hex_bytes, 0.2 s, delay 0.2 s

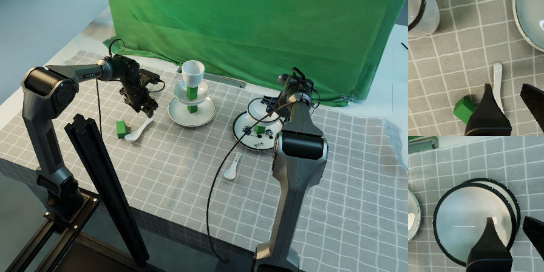R 247 761 692, 0 92 38, 90 16 -39, 45. L -203 803 751, 9 99 13, 85 -1 -52, 45. Camera 875, 0 78 62, 100 0 0

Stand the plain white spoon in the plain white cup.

7E97FF6D78008008008927F780B8638008008008D7
